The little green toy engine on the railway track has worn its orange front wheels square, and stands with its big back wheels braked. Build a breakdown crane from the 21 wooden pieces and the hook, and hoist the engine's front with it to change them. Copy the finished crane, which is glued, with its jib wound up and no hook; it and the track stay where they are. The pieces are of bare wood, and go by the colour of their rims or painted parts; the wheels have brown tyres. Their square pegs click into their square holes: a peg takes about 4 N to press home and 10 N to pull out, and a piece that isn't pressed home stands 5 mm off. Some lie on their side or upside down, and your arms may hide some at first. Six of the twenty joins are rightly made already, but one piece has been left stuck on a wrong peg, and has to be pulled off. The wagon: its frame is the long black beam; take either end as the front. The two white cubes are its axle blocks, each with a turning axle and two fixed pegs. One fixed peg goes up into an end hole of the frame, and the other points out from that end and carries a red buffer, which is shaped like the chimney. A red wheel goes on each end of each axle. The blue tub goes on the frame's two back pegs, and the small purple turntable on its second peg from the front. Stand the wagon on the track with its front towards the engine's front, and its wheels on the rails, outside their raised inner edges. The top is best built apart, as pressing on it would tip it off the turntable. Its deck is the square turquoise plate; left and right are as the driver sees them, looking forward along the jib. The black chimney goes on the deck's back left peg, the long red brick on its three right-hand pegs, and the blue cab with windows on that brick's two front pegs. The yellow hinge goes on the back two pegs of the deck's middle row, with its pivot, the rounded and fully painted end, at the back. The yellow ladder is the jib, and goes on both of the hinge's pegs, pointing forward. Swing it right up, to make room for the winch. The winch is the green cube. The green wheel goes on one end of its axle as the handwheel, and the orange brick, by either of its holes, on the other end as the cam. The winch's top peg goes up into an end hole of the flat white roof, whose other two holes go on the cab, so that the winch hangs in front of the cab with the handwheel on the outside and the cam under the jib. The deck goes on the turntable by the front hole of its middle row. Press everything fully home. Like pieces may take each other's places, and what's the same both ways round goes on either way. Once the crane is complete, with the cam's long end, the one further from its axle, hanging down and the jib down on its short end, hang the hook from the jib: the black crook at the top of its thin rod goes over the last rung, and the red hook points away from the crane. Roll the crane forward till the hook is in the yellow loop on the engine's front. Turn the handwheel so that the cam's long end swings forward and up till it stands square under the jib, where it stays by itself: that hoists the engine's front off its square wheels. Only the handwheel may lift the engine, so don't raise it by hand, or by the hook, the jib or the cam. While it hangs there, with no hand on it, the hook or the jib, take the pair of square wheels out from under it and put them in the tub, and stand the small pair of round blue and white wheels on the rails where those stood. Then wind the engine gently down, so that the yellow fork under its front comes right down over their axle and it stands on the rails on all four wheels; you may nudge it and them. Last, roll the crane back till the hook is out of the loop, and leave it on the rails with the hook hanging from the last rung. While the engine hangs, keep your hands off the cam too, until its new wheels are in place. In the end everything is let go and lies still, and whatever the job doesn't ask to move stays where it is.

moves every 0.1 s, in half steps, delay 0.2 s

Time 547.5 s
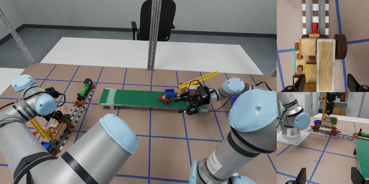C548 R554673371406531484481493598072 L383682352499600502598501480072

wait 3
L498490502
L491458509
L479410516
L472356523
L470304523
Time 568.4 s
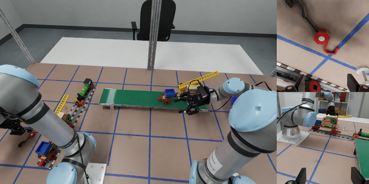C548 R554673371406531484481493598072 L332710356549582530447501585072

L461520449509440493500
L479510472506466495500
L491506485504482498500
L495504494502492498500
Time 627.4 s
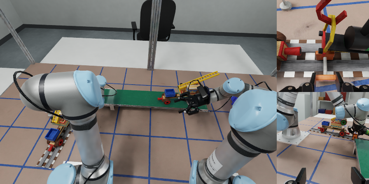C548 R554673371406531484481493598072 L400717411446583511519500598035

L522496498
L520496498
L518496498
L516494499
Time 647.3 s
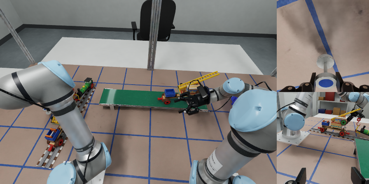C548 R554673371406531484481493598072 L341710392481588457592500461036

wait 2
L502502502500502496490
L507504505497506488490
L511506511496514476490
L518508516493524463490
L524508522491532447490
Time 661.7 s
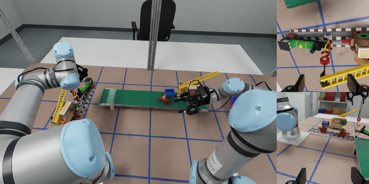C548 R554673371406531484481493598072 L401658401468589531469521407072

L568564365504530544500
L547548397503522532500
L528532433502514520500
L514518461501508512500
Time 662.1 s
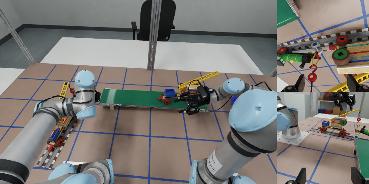C548 R554673371406531484481493598072 L413667383455580539450514414072

L506510479501504506500
L501504490
L500502496
hold
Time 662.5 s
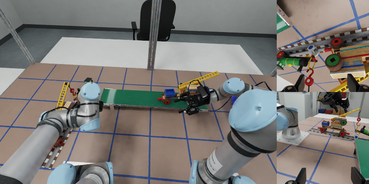C548 R554673371406531484481493598072 L416670376452577542446511417072

L490512505502494496500
L469538517511478485500
L438572528520458472500
L411598534530440459500
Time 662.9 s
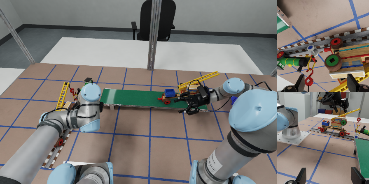C548 R554673371406531484481493598072 L415670376452577542446511417072

L398608531534434455500
L408594524532440459500
L433568516524458472500
L459542508514474483500
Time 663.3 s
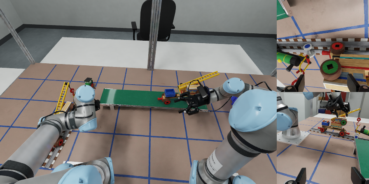C548 R554673371406531484481493598072 L407680380454579540467527410072

L478522504507486491500
L488512503504492496500
L494506503
L496502502
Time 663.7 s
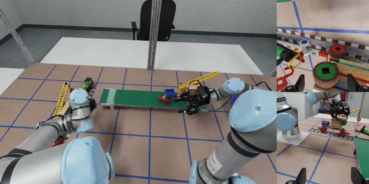C548 R554673371406531484481493598072 L401687381456580540482536408072

hold
hold
hold
hold
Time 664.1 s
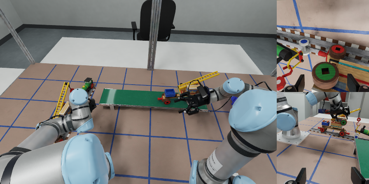C548 R554673371406531484481493598072 L400687381456580540484537408072

hold
L498504502500502500492
L496508504500502500492
L495512507500502500492
L493516507
L492516505
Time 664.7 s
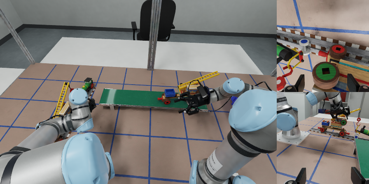C548 R554673371406531484481493598072 L400687382456580540484537408070

L494514503
L494514503
L494514503
L494514503
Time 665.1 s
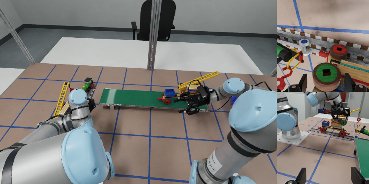C548 R554673371406531484481493598072 L399689382456580540483537409064

L496512502
L496512502
L496510502
L496510502
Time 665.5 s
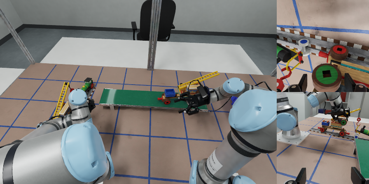C548 R554673371406531484481493598072 L398690383456580540483537409064

L496510500
L498510500
L498510500
L498510500
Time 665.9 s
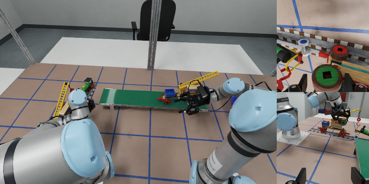C548 R554673371406531484481493598072 L398691384456580540483537409064

L498510500
L496510500
L498508500
L498508500
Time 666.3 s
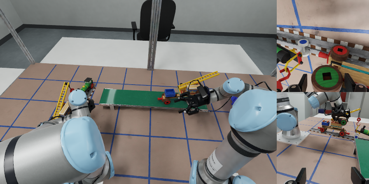C548 R554673371406531484481493598072 L397692384456580540483537409064

L498508500
L498508500
L500506500502500500460
L500504498502500500460
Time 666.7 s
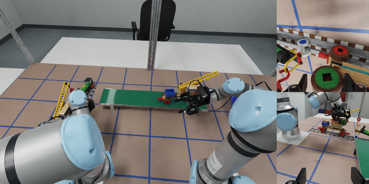C548 R554673371406531484481493598072 L397692384456580540483537409064

L500504498502500500460
hold
L500502498500500500460
L500502498498500500460
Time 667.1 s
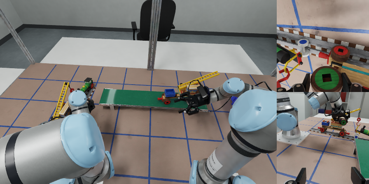C548 R554673371406531484481493598072 L397693384456580541483538409053

L500502498498500500460
L500502498498500500460
hold
hold
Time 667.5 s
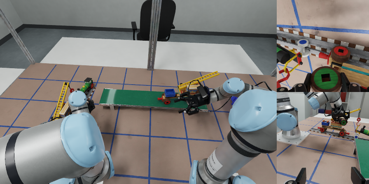C548 R554673371406531484481493598072 L397693384456580541483538409051

hold
hold
hold
hold
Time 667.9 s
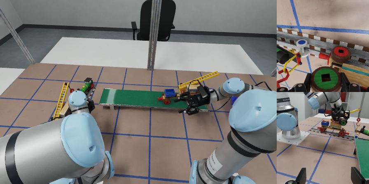C548 R554673371406531484481493598072 L397693384456580541483537409051

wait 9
L500502500494500501490
L500502498488500501490
L500502498478500504490
L500500498470500505490
L500500498461498508490
L500500496451498508490
L500500496445500509490
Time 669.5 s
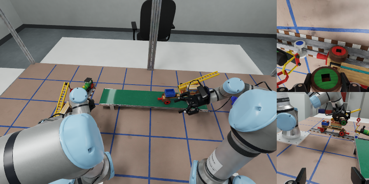C548 R554673371406531484481493598072 L397693384455583535483530406051

L500498496441500511490
L499498494439500512490
L499498494437500512490
L499498494437500512490
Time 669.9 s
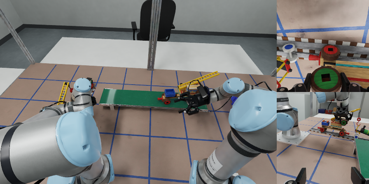C548 R554673371406531484481493598072 L397693384452586516483509402051

L499498494437500512490
L497498492437500512490
L497496490437500512490
L497496486437500512490
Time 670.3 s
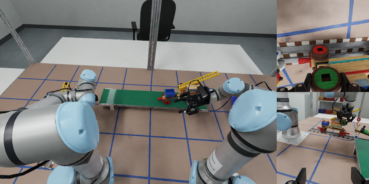C548 R554673371406531484481493598072 L397693383448585493483482403051

L497496484437502512490
L497496484439502512490
L497496484441502511490
L497496488453500508490
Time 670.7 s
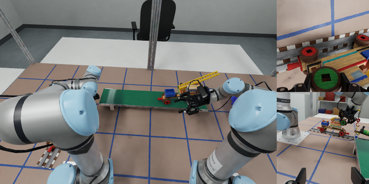C548 R554673371406531484481493598072 L396693382445578472484457411051

L497496488457500508490
L497498490463500507490
L497498490463500507490
L497498492468500507490
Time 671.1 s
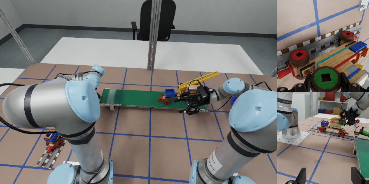C548 R554673371406531484481493598072 L396693380442568456486438422051

L497498492470500507490
L499498492470500505490
L499498492470500505490
L499498492470502505490
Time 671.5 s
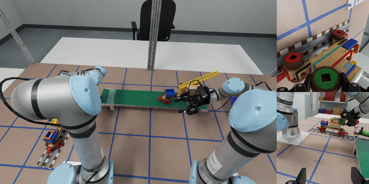C548 R554673371406531484481493598072 L396693379440560447488428432051

L497498490468502507490
L497498490468502507490
L497498490468500507490
L497498492468500507490
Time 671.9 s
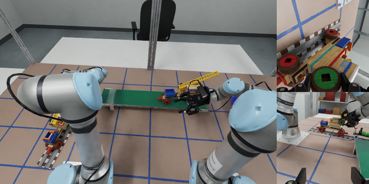C548 R554673371406531484481493598072 L396692378439552440489420441051

L497498494468500505490
L500498496468500505490
L500498498468500505490
L500498498468500505490
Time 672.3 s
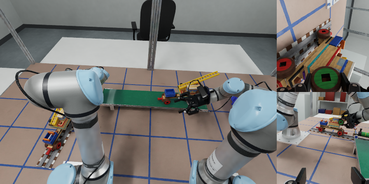C548 R554673371406531484481493598072 L395692377438542434492413452051

L500496498461500508490
L500496500453500508490
L500496500449502511490
L498496500447502511490
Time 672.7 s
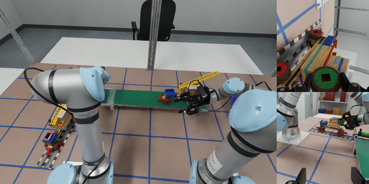C548 R554673371406531484481493598072 L395692376437531429494407465051

L498496500455502508490
L498496500463500507490
L500498502474500504490
L500498502484500503490
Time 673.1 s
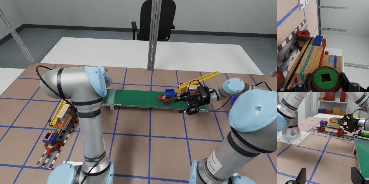C548 R554673371406531484481493598072 L395691376436513425497401485051

L500500502490500501490
hold
hold
hold
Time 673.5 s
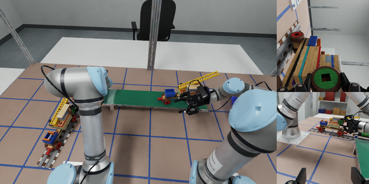C548 R554673371406531484481493598072 L395691376436506424499400493051

hold
hold
hold
hold
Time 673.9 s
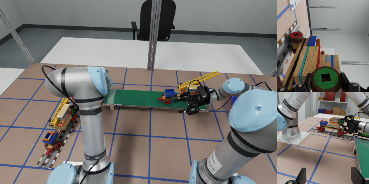C548 R554673371406531484481493598072 L395691376436505424499400494051

L500500496
L499500494
L497500486
L496498478
L493498468
L490498461
L493498465
L492498461
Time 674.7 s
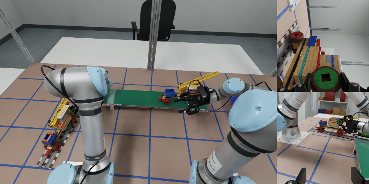C548 R554673371406531484481493598072 L395691374435505424499400494051

L492498461
L493498465
L491498465
L493498465
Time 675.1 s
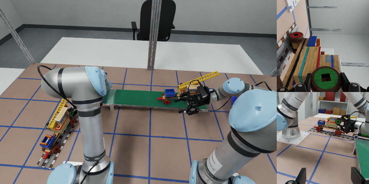C548 R554673371406531484481493598072 L394691370435505424499400494051

L493498470
L494500474
L494500478
L497500484500500500515
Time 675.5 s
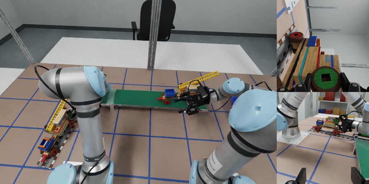C548 R554673371406531484481493598072 L393691366435505424499400494051

L497498488500500500515
L497498492500500500515
L498498496500500500515
L500498496500500500515
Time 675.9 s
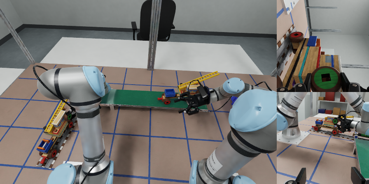C548 R554673371406531484481493598072 L393691364435505424499400494051

L500500498
hold
hold
hold
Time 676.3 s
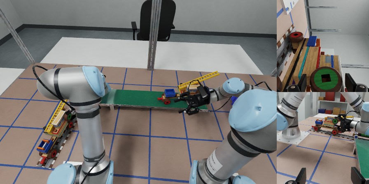C548 R554673371406531484481493598072 L393691364435505424499400494066

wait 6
L502500502
L505498506
L507498509500500500509
L509498513500500500509
L511500515500500500509
L511500515500500500509
L511500513
L511500513
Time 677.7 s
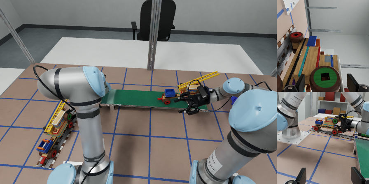C548 R554673371406531484481493598072 L394691365436505424499400494073

L509500511
L509500509
L509500509
L507502509
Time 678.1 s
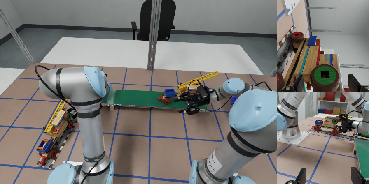C548 R554673371406531484481493598072 L395691366436505424499400494075

L507502507
L507502507
L507500507
L507500507
